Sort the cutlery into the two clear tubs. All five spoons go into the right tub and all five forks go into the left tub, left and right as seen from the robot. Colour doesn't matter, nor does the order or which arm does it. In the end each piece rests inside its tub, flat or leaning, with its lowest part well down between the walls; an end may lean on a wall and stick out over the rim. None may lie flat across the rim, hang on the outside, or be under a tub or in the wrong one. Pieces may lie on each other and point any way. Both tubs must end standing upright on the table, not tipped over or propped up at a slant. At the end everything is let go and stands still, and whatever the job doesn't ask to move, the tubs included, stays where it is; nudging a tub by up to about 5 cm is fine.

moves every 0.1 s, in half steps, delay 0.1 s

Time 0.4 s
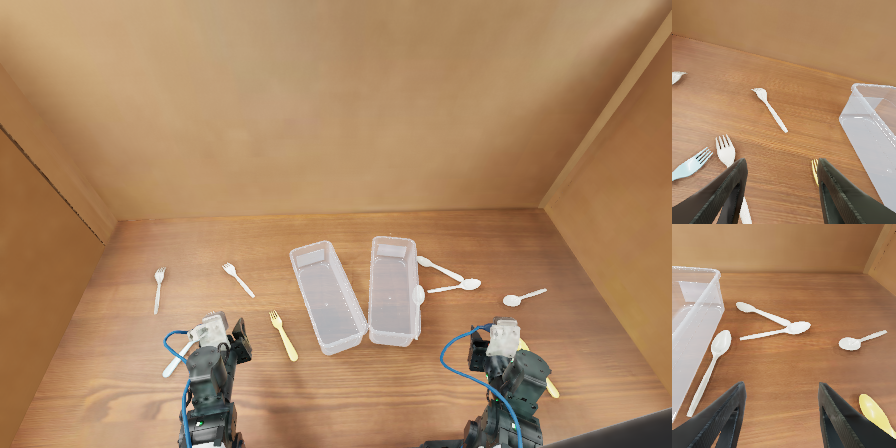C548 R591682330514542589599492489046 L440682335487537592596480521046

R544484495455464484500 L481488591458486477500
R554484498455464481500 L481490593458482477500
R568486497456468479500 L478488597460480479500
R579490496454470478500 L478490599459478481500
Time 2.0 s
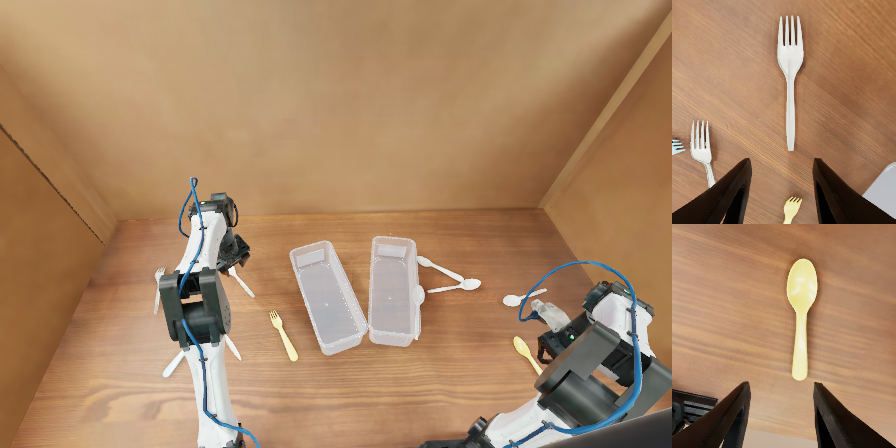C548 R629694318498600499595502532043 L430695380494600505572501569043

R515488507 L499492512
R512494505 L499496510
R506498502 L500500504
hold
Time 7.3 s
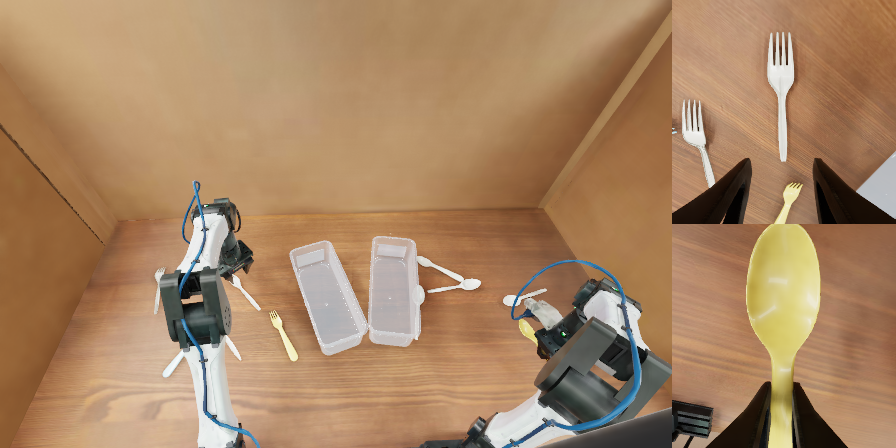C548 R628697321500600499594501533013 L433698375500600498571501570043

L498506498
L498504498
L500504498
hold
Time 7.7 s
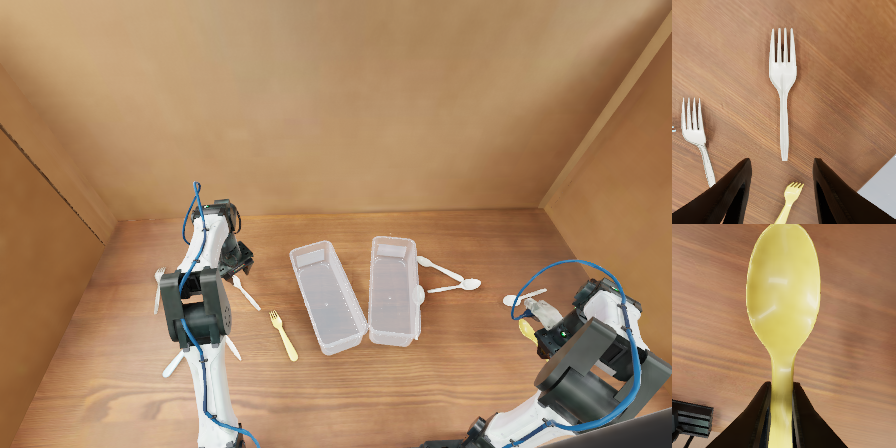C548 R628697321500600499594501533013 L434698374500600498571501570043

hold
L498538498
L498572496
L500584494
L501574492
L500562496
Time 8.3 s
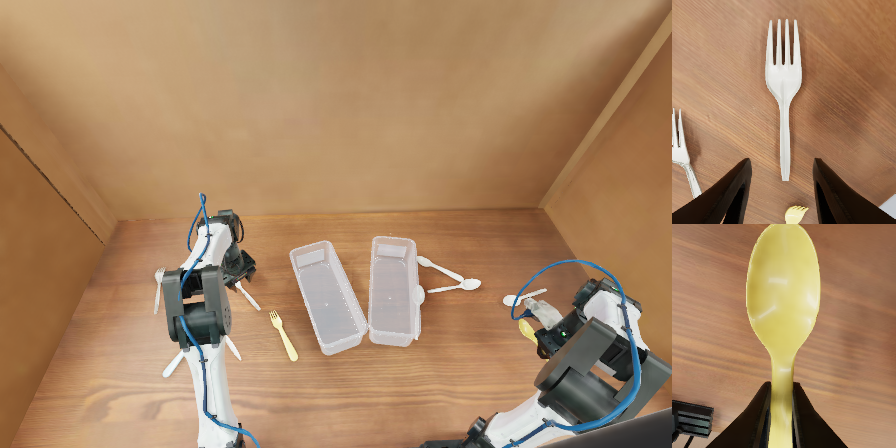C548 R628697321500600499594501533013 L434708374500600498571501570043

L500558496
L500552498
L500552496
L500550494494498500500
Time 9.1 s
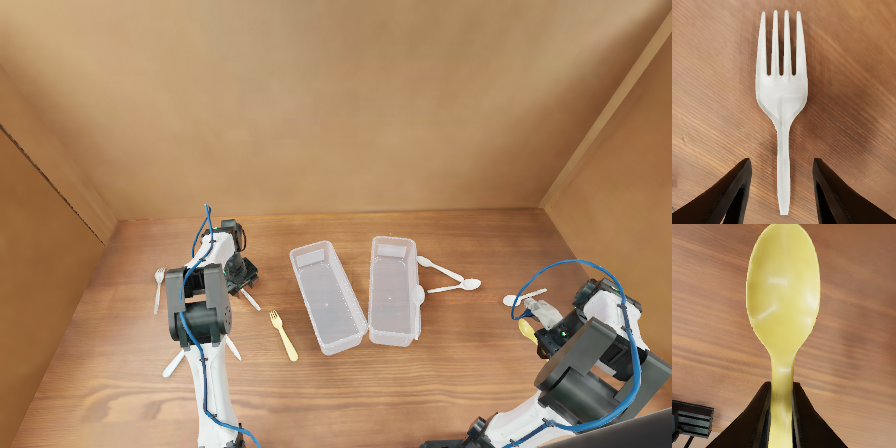C548 R628697321500600499594501533013 L434717374500600500571500570043

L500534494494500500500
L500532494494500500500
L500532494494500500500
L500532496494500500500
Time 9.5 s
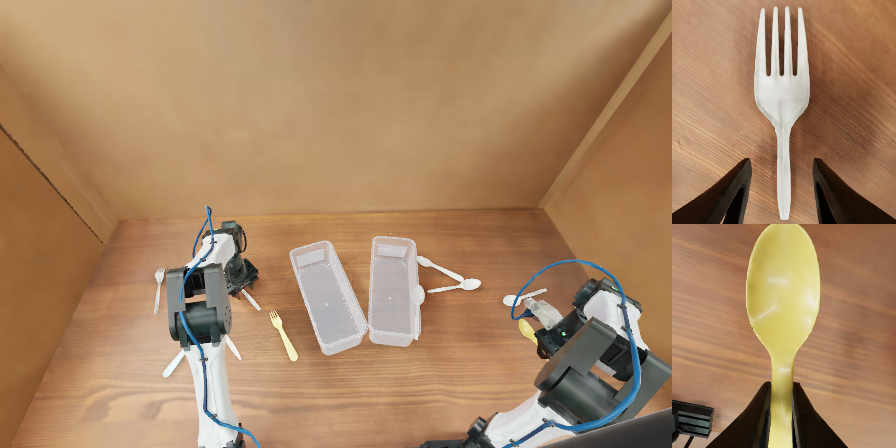C548 R628697321500600499594501533013 L434717374500600500571500570043

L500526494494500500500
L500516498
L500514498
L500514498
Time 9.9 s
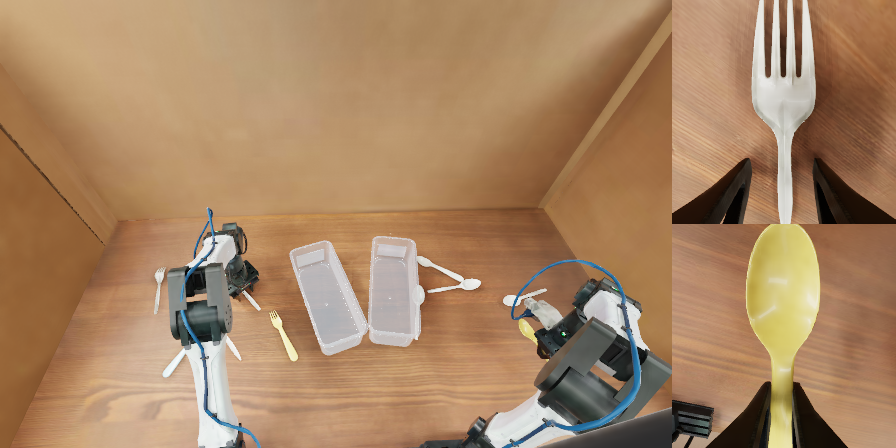C548 R628697321500600499594501533013 L434719373500600499571501570043

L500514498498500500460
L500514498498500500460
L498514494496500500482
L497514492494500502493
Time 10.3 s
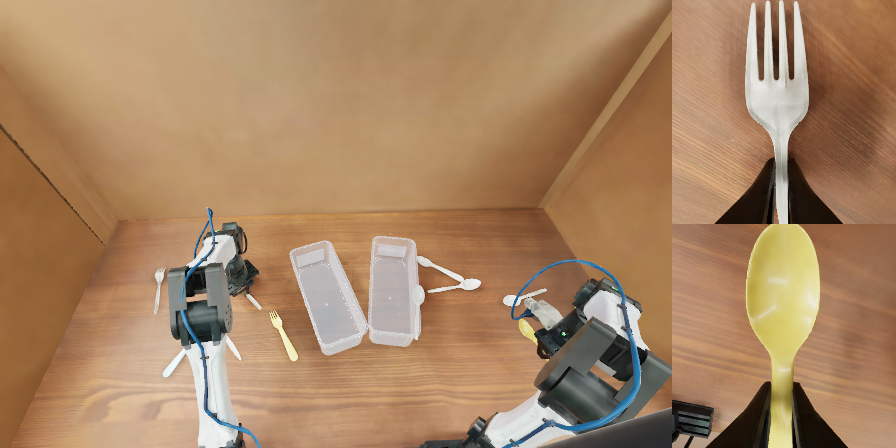C548 R628697321500600499594501533013 L434719374501600500571499570008

L497514492494500502493
L496512494496500502493
L500474494
L507436492
L524384496
L537338517510500503493
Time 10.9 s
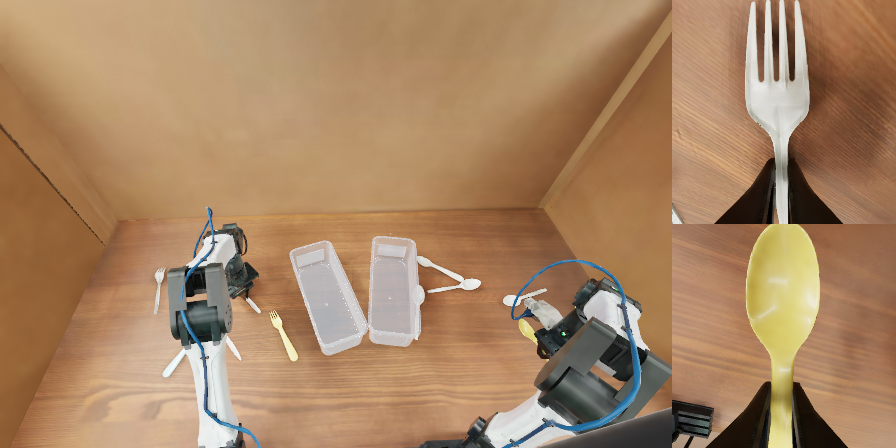C548 R628697321500600499594501533013 L435717370502600492571504571008

L532356533520500504493
L519390540526500504493
L506422531522498504493
L500438520518498503493
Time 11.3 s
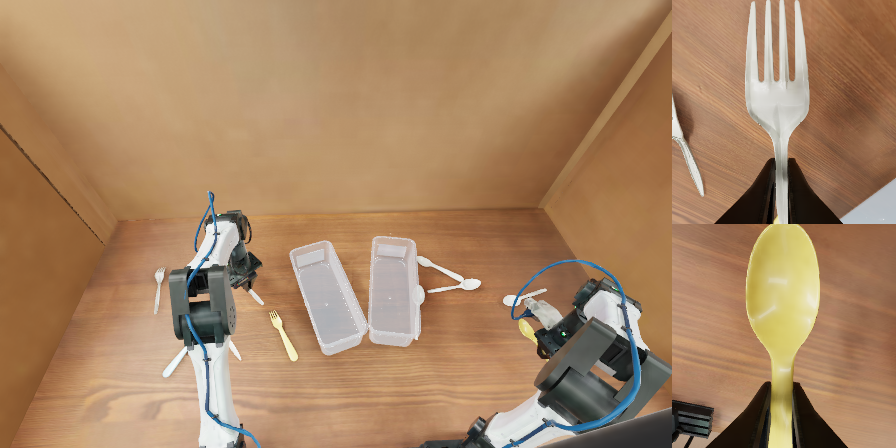C548 R628697321500600499594501533013 L439706370502600491571505571008

L500440520518500503493
L500440520518500503493
L500444520516502503493
L501456516512502503493
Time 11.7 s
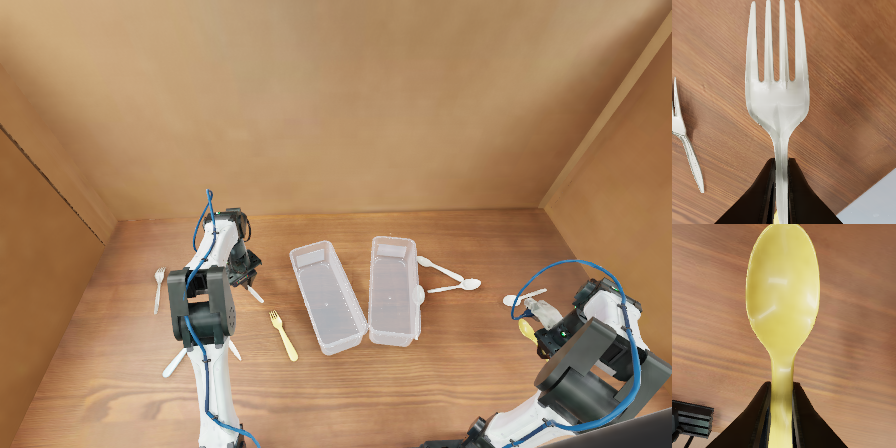C548 R628697321500600499594501533013 L439701372501600496570502571008

L502478506506502500493
hold
L502506496
L502506496
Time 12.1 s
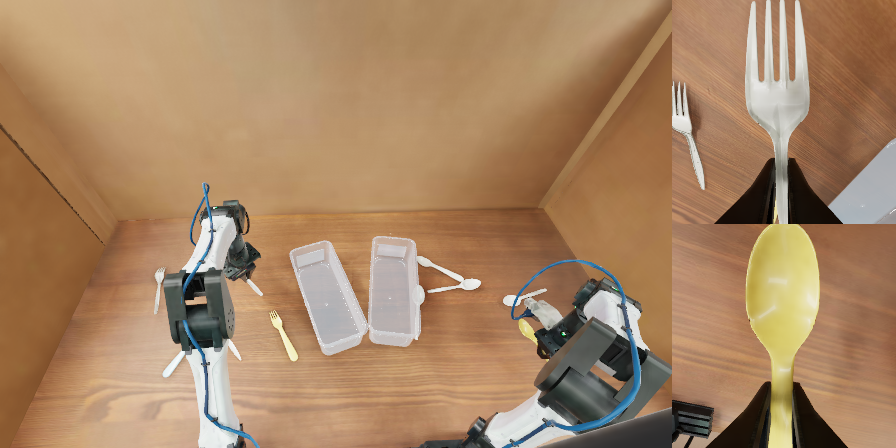C548 R628697321500600499594501533013 L439698373500600499570501571008

L502506496
L502506496
L502506496
L502506496
L500506496
L500506496
L502506496
L500506496
L500506496
L500504498
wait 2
R463490517500508500490 L528490498500508500493
R423478534500516500490 L554476496500514500493
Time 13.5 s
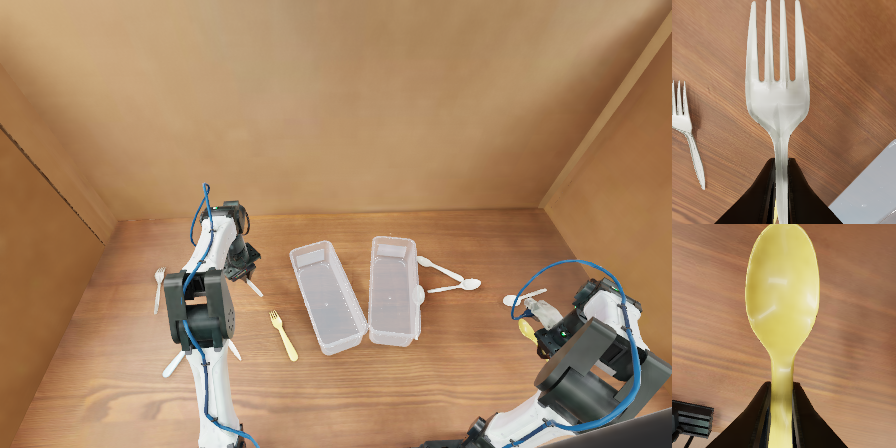C548 R627697322499600498594501534013 L439698373500600498571501571008

R388466550502524498490 L585462497500522500493
R376462551502534498490 L596446499504526500493
R370466548500542500490 L600436510510528499493
R370468548500546500490 L599432516514528499493
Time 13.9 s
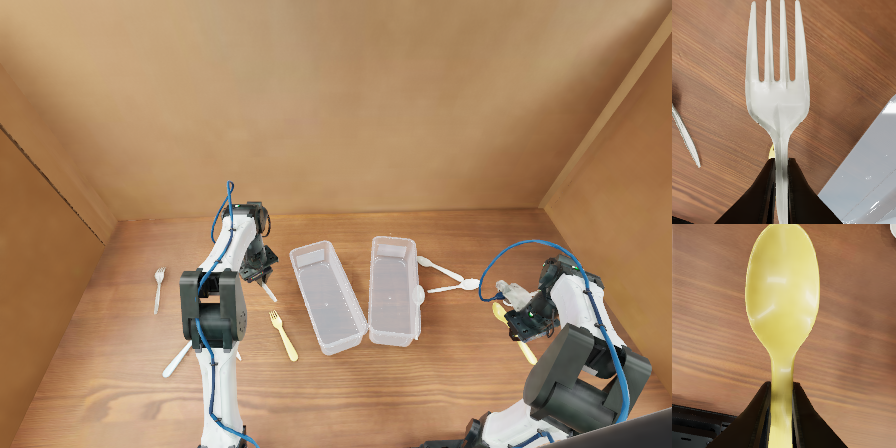C548 R609691330500600499595500532013 L453696369500600492579505561008

R373468556502550498490 L603438514514528499493
R375470561504550498490 L605448512514528497493
R373482560502552498490 L608464508512526497493
R371498558498552500490 L608476506508526499493
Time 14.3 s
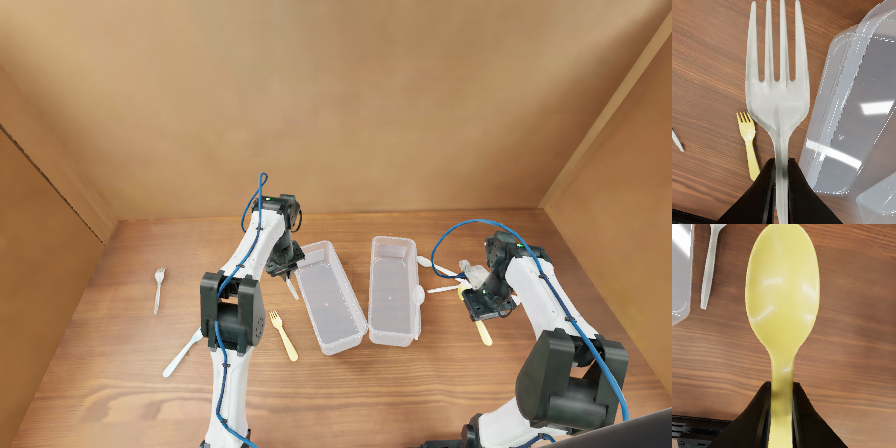C548 R583684342500600502599499517013 L473688369499600496590502545008

R371512556494552500490 L606498506506522498493
R373516556494552500490 L606526508504516498493
R373516558494544500490 L580572506498508500493
R373520560496538498490 L560598509
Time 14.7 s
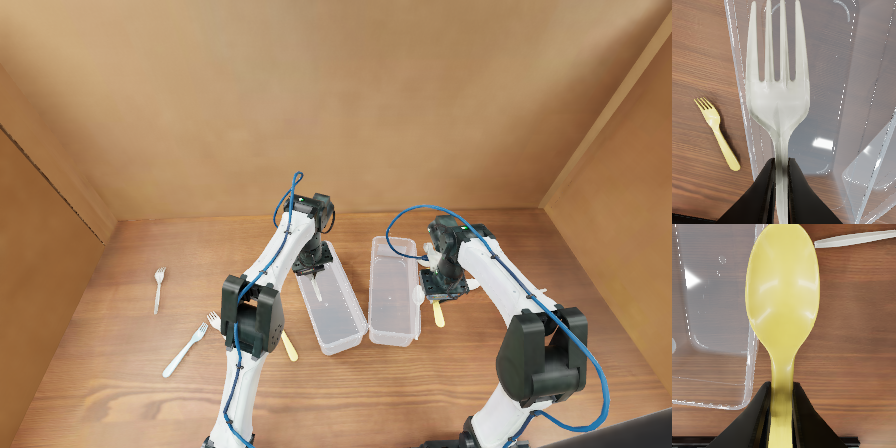C548 R559684352500600501600500501013 L491688368500600499595500531008

R394560550496530498490 L528612506496494502493
R417600540496524498490 L508618497494492504493
R458628521494520496490 L498602496492492503493
R488640503492514495490 L496584494492494503493
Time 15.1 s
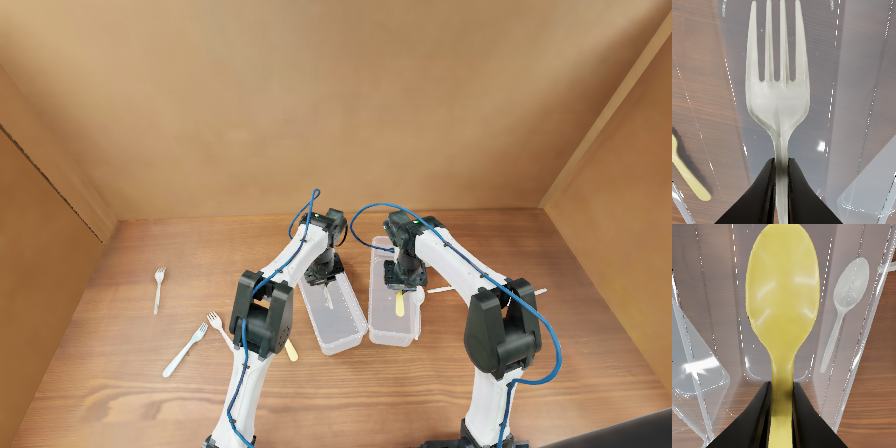C548 R542694362498600503600502493013 L494703369500600499595500531008

R509622483488510493490 L500562500496494502493
R514600477487508493490 L500554500496494502493
R514572479488506493490 L500546500496494502493
R513558483490504495490 L498542498496494502493
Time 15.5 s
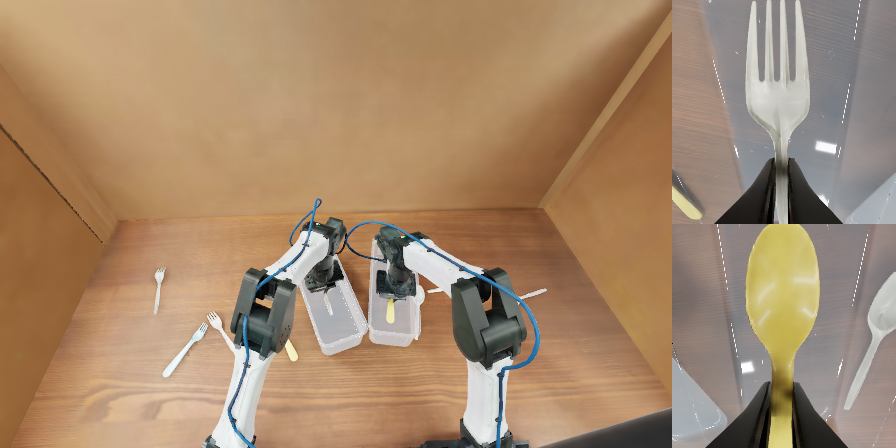C548 R541707362499600502599501490013 L494708369500600499595500532008

R514548481490504495515 L498536498496494502521
R514542481490504495515 L500532500496496502521
R514538481490504495513 L500526502496496502515
R514538481490504495500 L500526502
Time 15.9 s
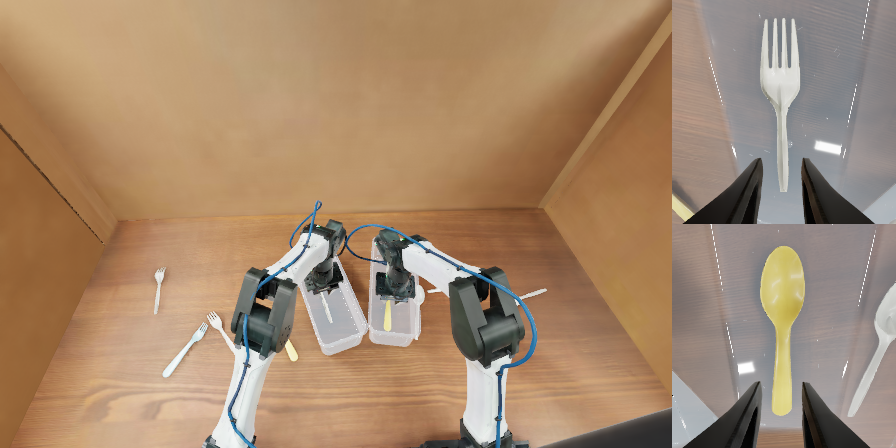C548 R541708362499600502599501490027 L494709368500600499595500532027

R514538481490504493500 L500526502
R513530485492504495500 L500524504
R509470493496506498506 L502480504498496500515
R506412498500508498506 L502430506502496500515
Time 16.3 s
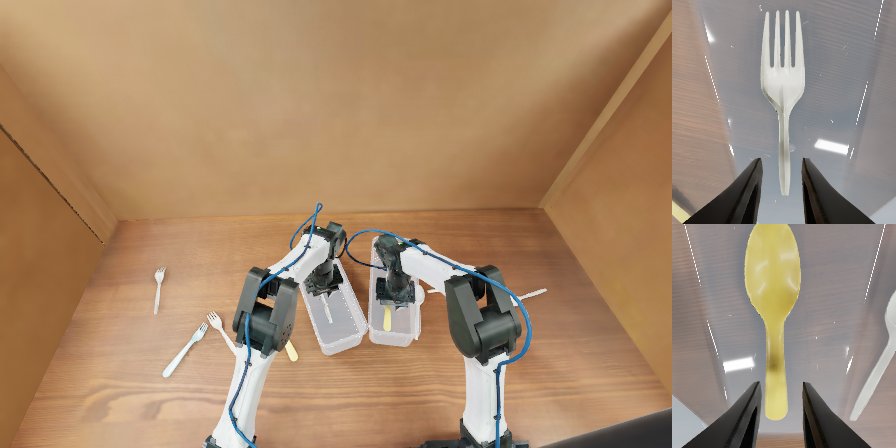C548 R542712359500600498599499489029 L494712367499600496595502532031

R503356512504534500500 L503376512506496498507
R497316536518558503500 L505350516510496497500
R536326555524576504500 L486352499512492495500
R579352562524586502500 L468370477512488495500
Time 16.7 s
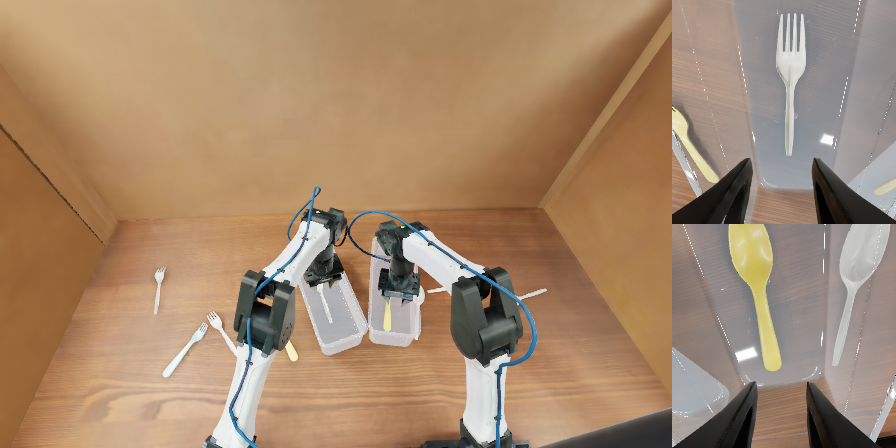C548 R544693358502600491595495469033 L493693367498600495594504534042

R625412568516592501500 L434406441508486497500
R641452567514590499500 L412424419510484497500
R642500561508586499500 L395462410510482497500
R636534557504584498500 L397494408508484499500
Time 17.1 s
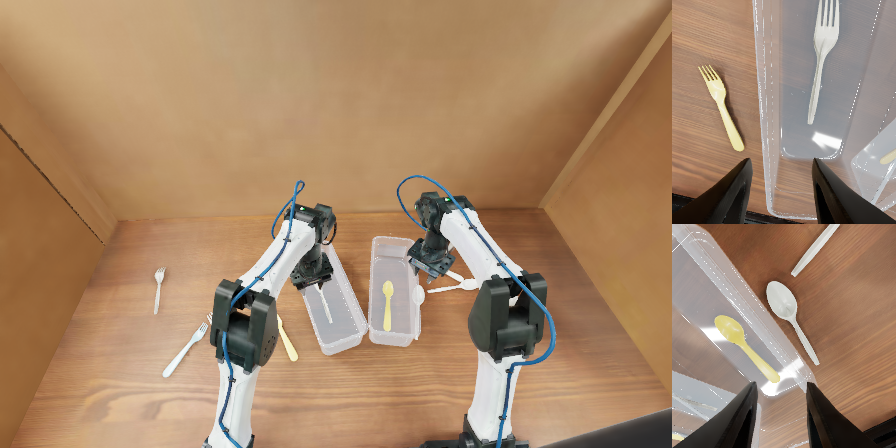C548 R567684368500600497569498428033 L482685355499600496592503540042

R630558554502584498500 L410536417504486498500
R624564556504584498500 L423564428504488500500
R603550548504570498500 L444562448502492500500
R581536542504558498500 L457548459
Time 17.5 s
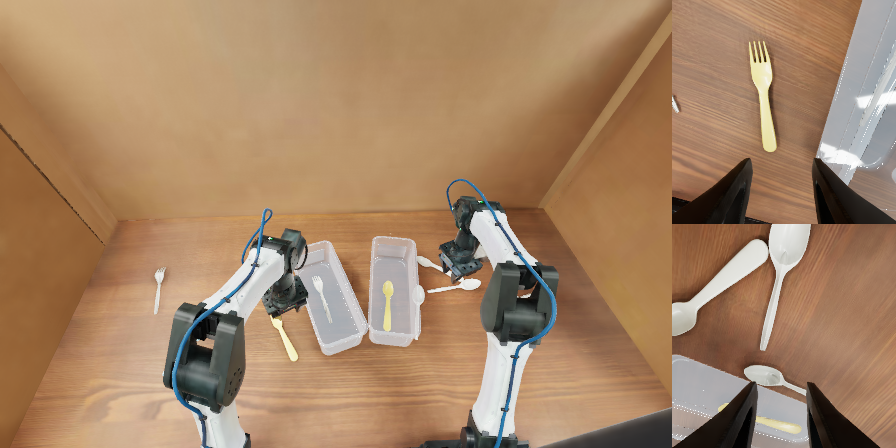C548 R586695374499600495536496407033 L471694343500600496588502548042

R546510532506536496500 L475516480
R520492526508518497500 L485494491508500499500
R506482521508508497500 L490480501510500499500
R507482519508504497500 L490478503508500499500
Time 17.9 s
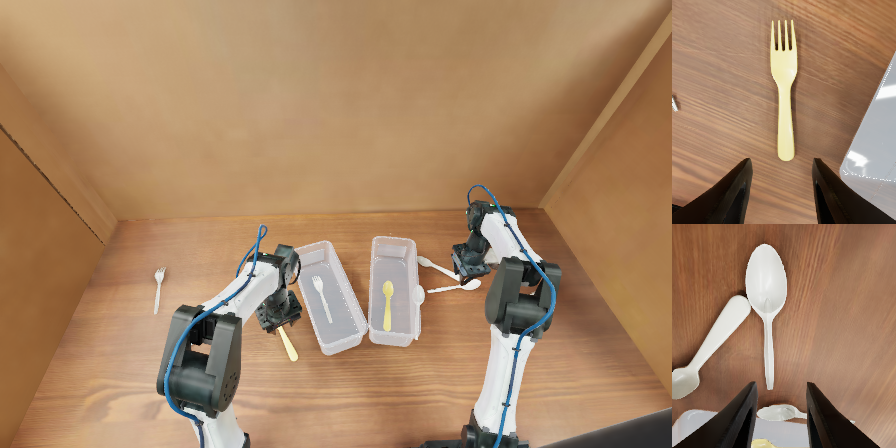C548 R593701376498600494518494402033 L468701339499600494587503549042

R507484517508502497500 L490480503508500499500
R507484517508500497500 L490482503508500499500
R505486512506500498500 L492484501
R505488508 L496492500
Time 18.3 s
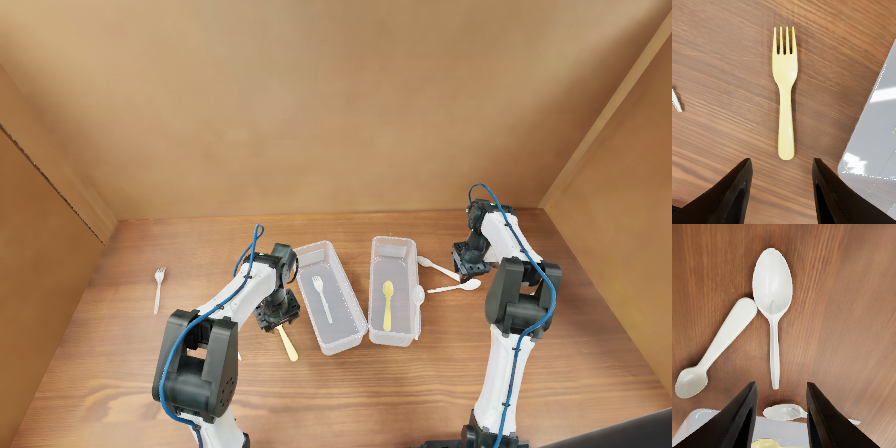C548 R594700377499600496517496401033 L467699339500600497587502549042

R504492504
R502496500
hold
hold
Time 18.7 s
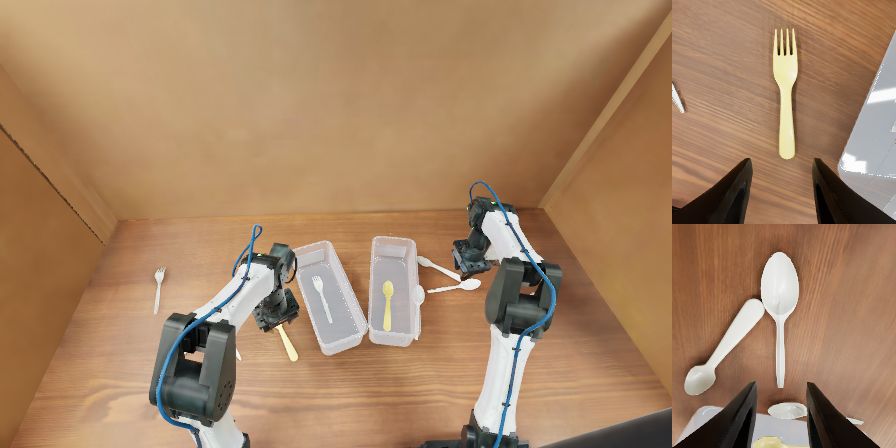C548 R594699378499600498517498401033 L467698339500600498587501549042

hold
R488532501500500498509 L500534500
R474566504500500498509 L500568500
R471586492494502500505 L497582492496498502500
R467590479488500501500 L497582486490498503500
R478584478488500501500 L497576486488498503500
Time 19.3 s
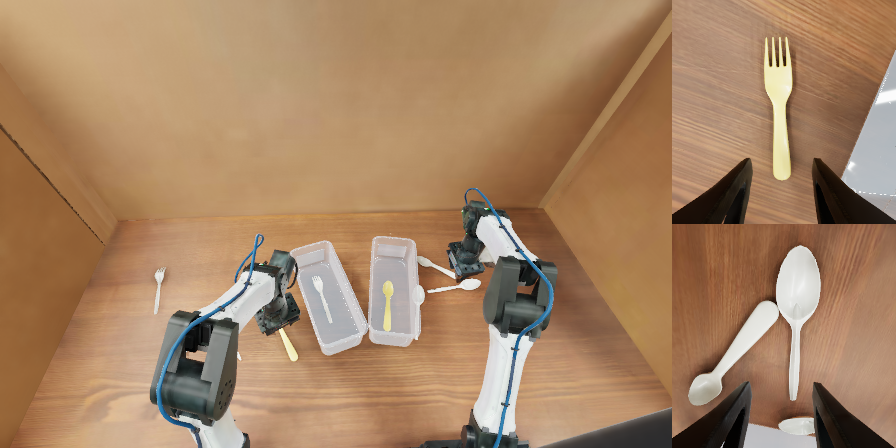C548 R592705382500600503516503401042 L467706341501600503587498549042

R486578477488500501500 L497568488490498503500
R490568475488500501500 L497556488490498503500
R490560477490500501500 L497550488490498503500
R490552477490500501500 L497544490492498503500
